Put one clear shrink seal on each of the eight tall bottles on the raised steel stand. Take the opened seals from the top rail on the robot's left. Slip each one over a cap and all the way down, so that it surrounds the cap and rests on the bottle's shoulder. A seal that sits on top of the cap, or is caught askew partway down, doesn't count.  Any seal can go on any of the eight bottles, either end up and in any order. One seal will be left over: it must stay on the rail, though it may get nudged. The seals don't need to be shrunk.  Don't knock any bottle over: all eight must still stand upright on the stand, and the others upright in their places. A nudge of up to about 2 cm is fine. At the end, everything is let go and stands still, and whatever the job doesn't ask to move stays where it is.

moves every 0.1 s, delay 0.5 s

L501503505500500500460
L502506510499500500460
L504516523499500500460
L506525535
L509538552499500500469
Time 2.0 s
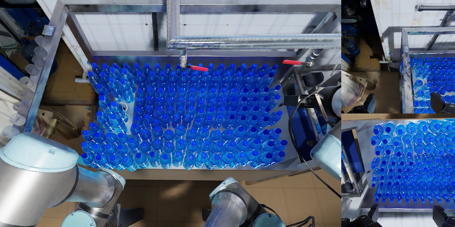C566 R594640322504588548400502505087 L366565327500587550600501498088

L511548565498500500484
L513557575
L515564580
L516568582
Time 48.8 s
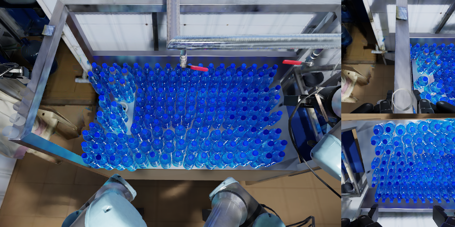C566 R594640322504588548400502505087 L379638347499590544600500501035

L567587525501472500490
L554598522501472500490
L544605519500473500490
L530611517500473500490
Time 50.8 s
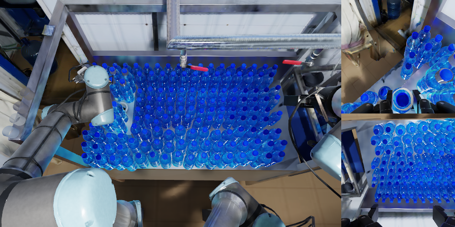C566 R594640322504588548400502505087 L411710369468590530569500573035

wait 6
L501503501
L502506501
L502508501
L502510501
L501513500
L501515500
L500518500
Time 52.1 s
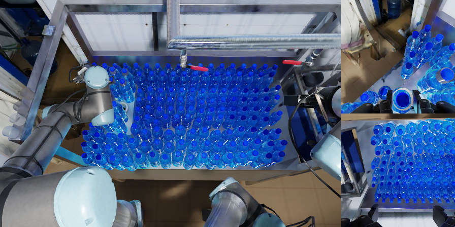C566 R594640322504588548400502505087 L411711369468590530569500573035

L500520500
L500520500
L500519500
L500514499
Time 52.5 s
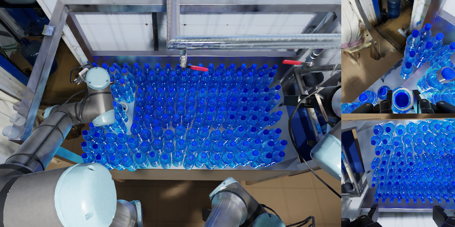C566 R594640322504588548400502505087 L411713370468590530569500573035

L501510499
L501506499
L501503499
hold
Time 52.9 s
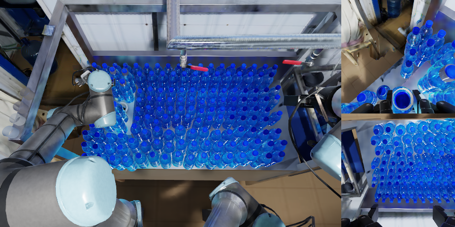C566 R594640322504588548400502505087 L411718370468590530569500573035

hold
hold
L500501500500500500514
L500501500500500500513
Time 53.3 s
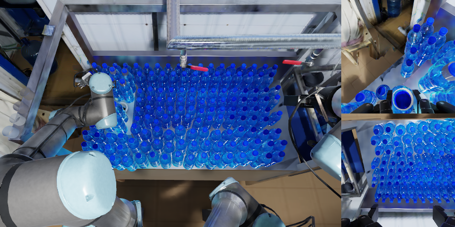C566 R594640322504588548400502505087 L411721370468590530569500573035

L500494500500500500513
L500486500500500500513
L503467499500501500513
L505447498500503500500
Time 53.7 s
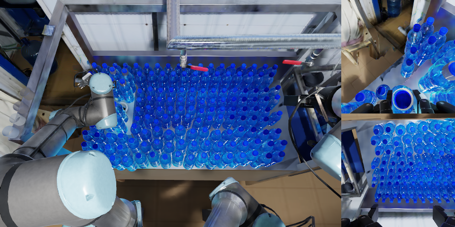C566 R594640322504588548400502505087 L411721370468590530569500573035

L512425494500509500500
L518409490500515500500
L517396488500520500500
L514388487501524500500
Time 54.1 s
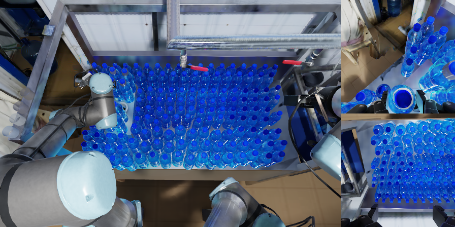C566 R594640322504588548400502505087 L411720369468590530569500573048

L505384486501526500500
L495383486501527500500
L484383485501528500500
L475385483500529500500
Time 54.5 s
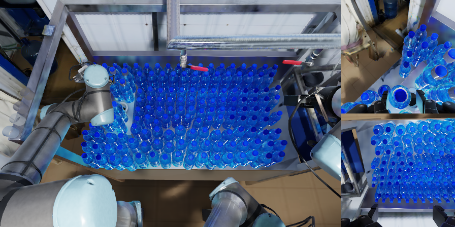C566 R594640322504588548400502505087 L414702368470590532574501567048

L463389478500529500500
L454393474500530500500
L444404464501530500500
L436414456501531500500
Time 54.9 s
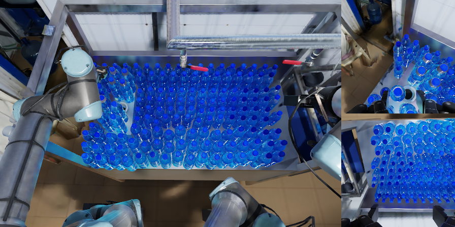C566 R594640322504588548400502505087 L415678365477590537585500552048

L432436444501530500500
L430456436501529500500
L439481436502524500500
L449499439502520500500
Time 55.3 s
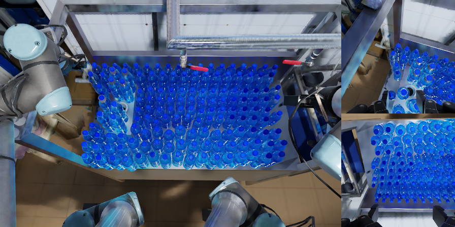C566 R594640322504588548400502505087 L407652361487590541595500530048

L465510453502514500500
L477516466501509500500
L487513479501505500500
L493509488
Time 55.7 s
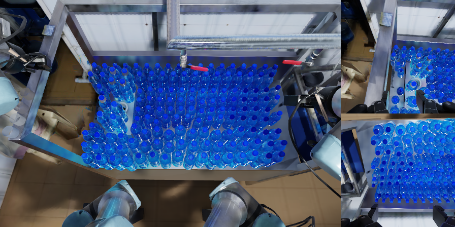C566 R594640322504588548400502505087 L391636349498590543600500505048

L497505494
L499502497
hold
hold
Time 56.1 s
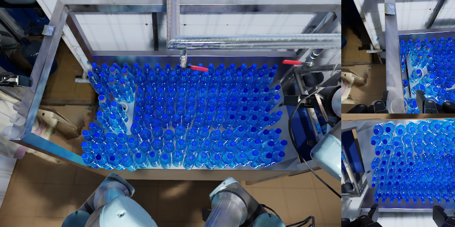C566 R594640322504588548400502505087 L381637337504590544600500491048

hold
hold
L501504500
L501509500
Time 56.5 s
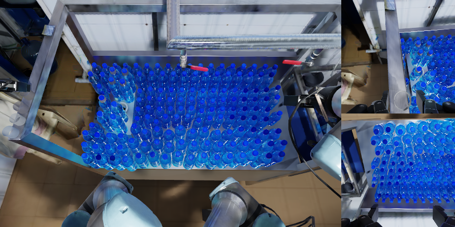C566 R594640322504588548400502505087 L379638334504590544599500490048

L500516500
L500522501
L500523501
L500522501
L500516501500500500460
L500510500500500500460
L500505500500500500460
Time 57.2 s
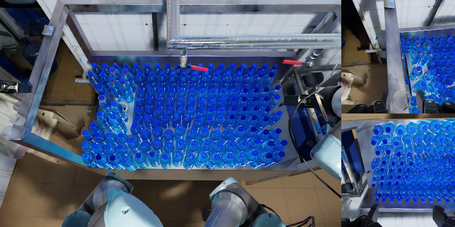C566 R594640322504588548400502505087 L380640334504590544599500490048

L500502500
L500501501500500500463
L500501500500500500467
L500501500500500500467
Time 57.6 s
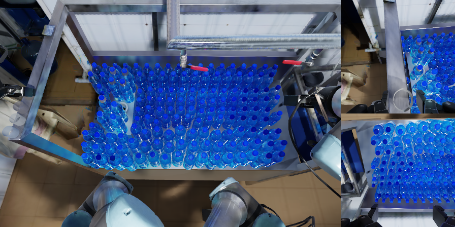C566 R594640322504588548400502505087 L380645334504590544599500490048

L500495500500500500467
L500489500
L502476504
L504464507500502500490
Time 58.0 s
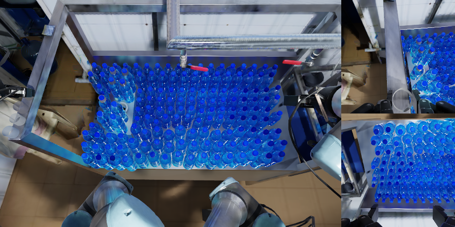C566 R594640322504588548400502505087 L380646334504590544599500490034

L516461521500504500490
L528461534500506500490
L545476547500505501490
L559490557500504501490
L568513558500500501490
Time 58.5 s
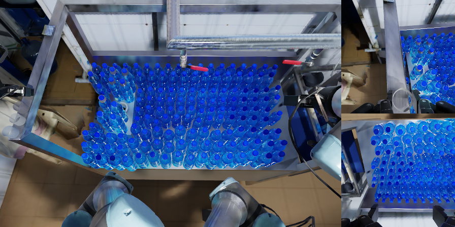C566 R594640322504588548400502505087 L380644334505590544599500490034

L573532555500496500490
L572552547500491500490
L570568539500488500490
L565579530500485500490
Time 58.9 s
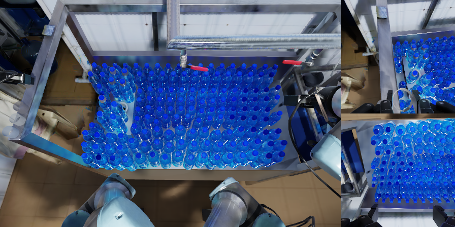C566 R594640322504588548400502505087 L386636341506590544599500486034

L560587523500483500490
L554593516500483500490
L550597511500483500490
L544600506500484500490
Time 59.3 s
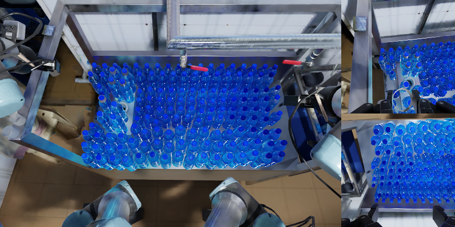C566 R594640322504588548400502505087 L402642354505590544599500488034

L539603502500485500490
L531602499500489500490
L524600497500492500490
L514589497500498500490
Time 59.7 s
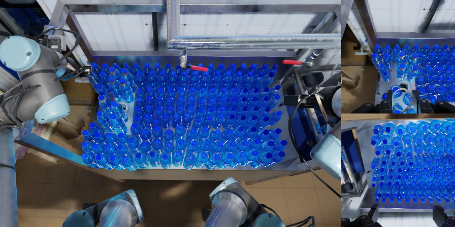C566 R594640322504588548400502505087 L417662361499590544600500501034

L506578497500503500490
L502560498500504500490
L500545499500504500490
L499529499
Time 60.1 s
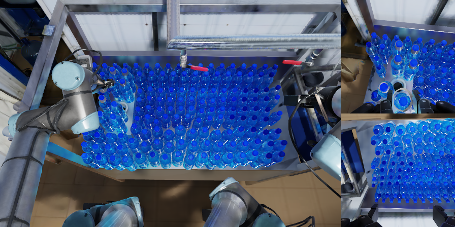C566 R594640322504588548400502505087 L426686362494590543599500514034

L499517500
L500509500
L500504500
L500502500
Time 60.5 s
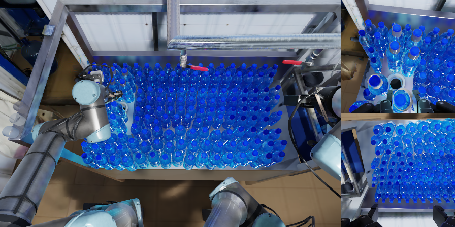C566 R594640322504588548400502505087 L429705361494590543599500513034

hold
hold
hold
L500503500
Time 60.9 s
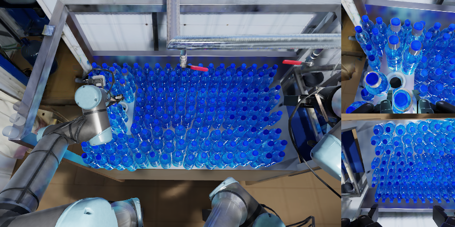C566 R594640322504588548400502505087 L428711361495590544599500512034

L499505500
L499507500
L499509500
L500512500
L500515500
L500518500
L500520500
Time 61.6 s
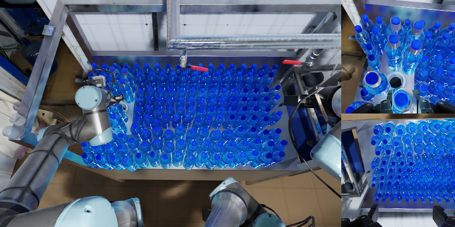C566 R594640322504588548400502505087 L428711361495590544599500512034

L500519500
L500518500
L500513500
L500509500
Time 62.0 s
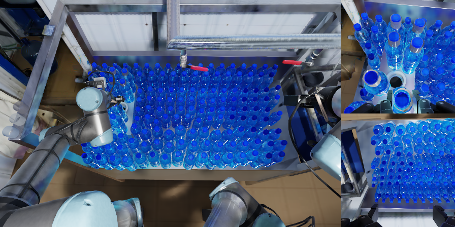C566 R594640322504588548400502505087 L428714361495590544599500512034

L500505500
L500503500
hold
hold
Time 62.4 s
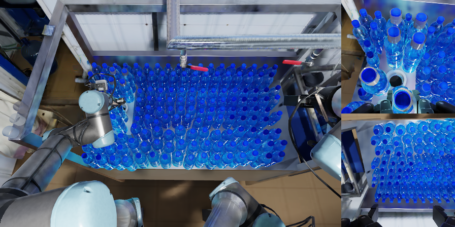C566 R594640322504588548400502505087 L428719361495590544599500512034

hold
hold
L500500500500500500514
L500500500500500500514
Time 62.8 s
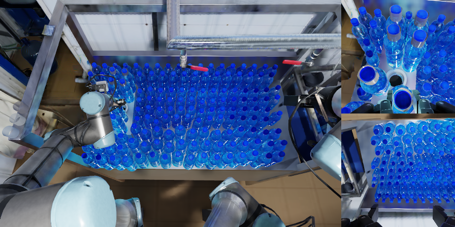C566 R594640322504588548400502505087 L428720361495590544599500512034

L500493500500500500514
L500487500500500500514
L503468500500499500514
L505450500501498500500
L506428502
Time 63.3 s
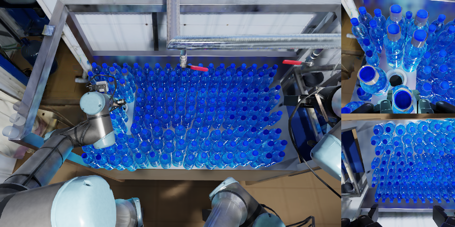C566 R594640322504588548400502505087 L428721361495590544599500512034

L507411503
L499398504500504500500
L491391504500509500500
L480389501500514500500
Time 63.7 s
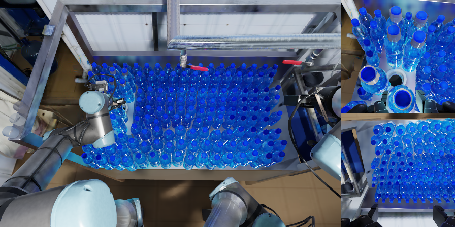C566 R594640322504588548400502505087 L428718361495590543599500512048

L470388499500518500500
L462391493501520500500
L455393489501522500500
L449397481501523500500
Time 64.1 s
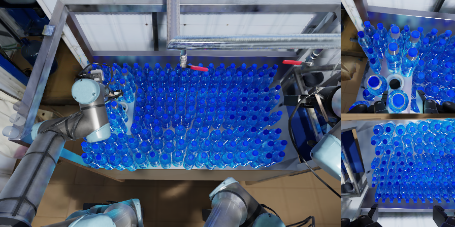C566 R594640322504588548400502505087 L429699362495590544599500512048

L444401474501523500500
L439409464501522500500
L435416456501520500500
L431429445501517500500
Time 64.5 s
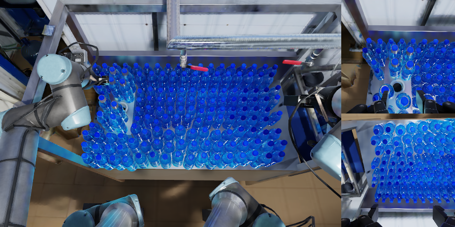C566 R594640322504588548400502505087 L423673362501590543600500499048

L429441435501514501500
L432460427501510501500
L435477422501506500500
L446494427501502500500
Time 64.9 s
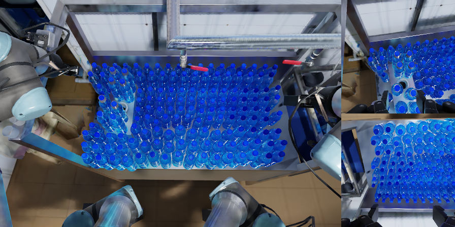C566 R594640322504588548400502505087 L409650357509590543598500480048

L455507433500499500500
L469513449
L480517463
L489513477
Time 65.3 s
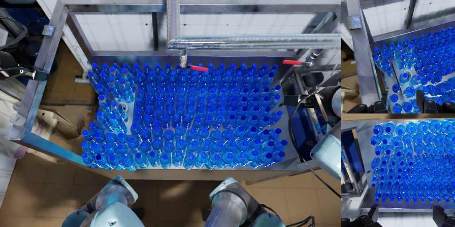C566 R594640322504588548400502505087 L392636342514590541595500468048

L494508487
L498504493
L499502497
hold
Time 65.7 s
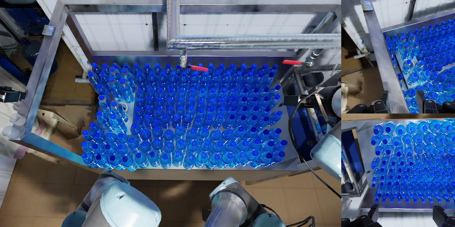C566 R594640322504588548400502505087 L380636326514590542594500467048

hold
hold
hold
L501504500
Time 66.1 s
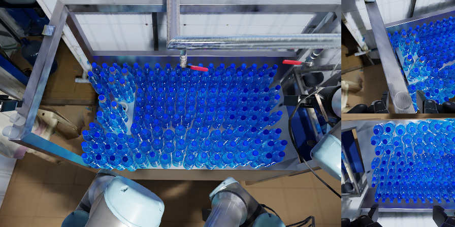C566 R594640322504588548400502505087 L378638322514590541595500468048

L501509500
L501516500
L501522500
L501523500
L501522500
L500515500500499500460
L500509500500499500460
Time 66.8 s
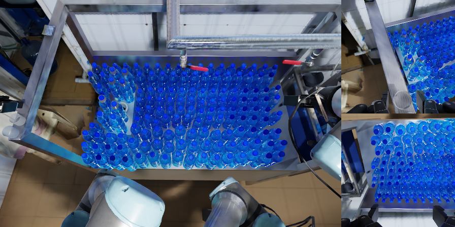C566 R594640322504588548400502505087 L378639322514590541595500468048

L500505500500499500460
L500502500
L500501500500500500463
L500501500500500500466
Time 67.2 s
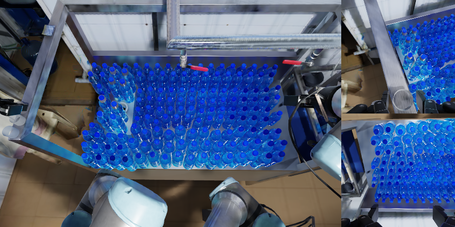C566 R594640322504588548400502505087 L378645322514590541595500468048

L500501500500500500466
L500494500500500500466
L500487500
L502475506
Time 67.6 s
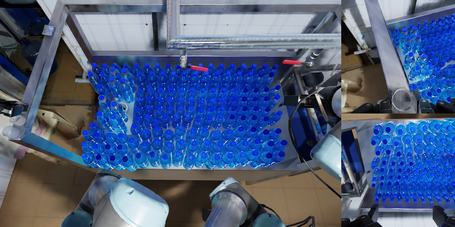C566 R594640322504588548400502505087 L378646322513590542595500469035

L504464512500498500490
L513461531500494500490
L521461548500491500490
L535470567500485500490
L545479581500481500490
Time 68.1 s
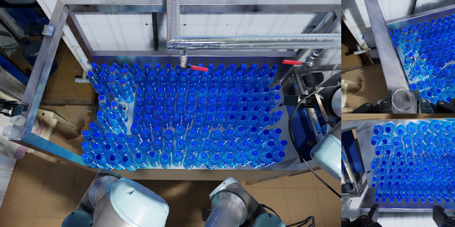C566 R594640322504588548400502505087 L378645322513590542595500469035

L557499584501476500490
L566516583501472500490
L570539570501469500490
L571559557501468500490
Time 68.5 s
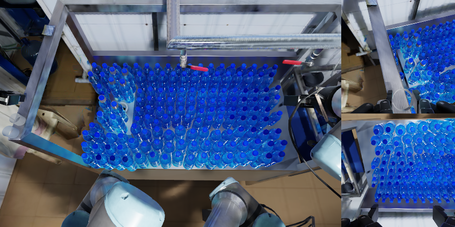C566 R594640322504588548400502505087 L381637328512590542596500472035

L566577539501468500490
L560590524501468500490
L550600508501469500490
L542606496501470500490
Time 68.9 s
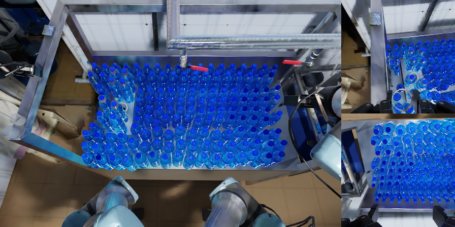C566 R594640322504588548400502505087 L392635347504590543600500491035

L530610486501471500490
L521612478500472500490
L508609474500473500490
L498606471500474500490
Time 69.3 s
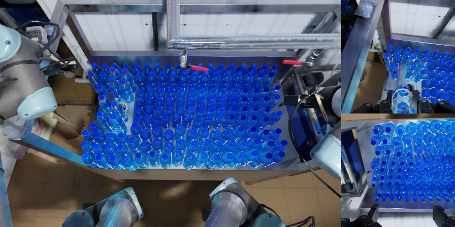C566 R594640322504588548400502505087 L408652359492590543599500517035

L489594474500477500490
L483582478500480500490
L484563484500486500490
L487547489500490500490
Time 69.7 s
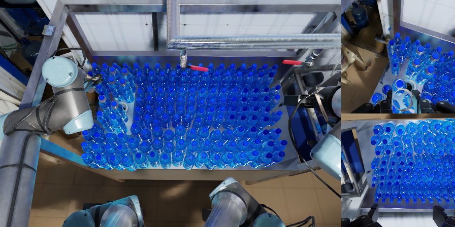C566 R594640322504588548400502505087 L416678357482590540591500541035

L491530493500494500490
L494518496500497500490
L497510498
L498505499
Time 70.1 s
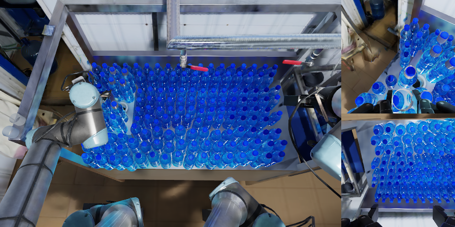C566 R594640322504588548400502505087 L415701351475590536582500558035

L499502500
hold
hold
hold
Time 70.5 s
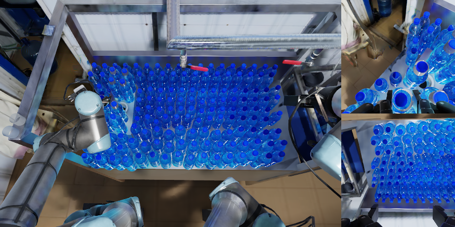C566 R594640322504588548400502505087 L412710349473590534578500563035

L500503500
L501506501
L501508501
L501511500
L501513500
L501515500
L500518500
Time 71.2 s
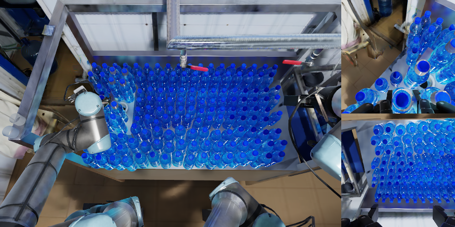C566 R594640322504588548400502505087 L412711349473590534578500563035

L500520500
L500520500
L500519500
L500514500
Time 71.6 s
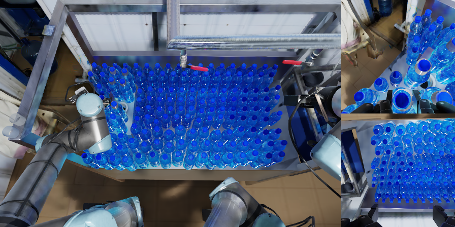C566 R594640322504588548400502505087 L412713349473590534578500563035

L500509500
L500505499
L500503499
hold
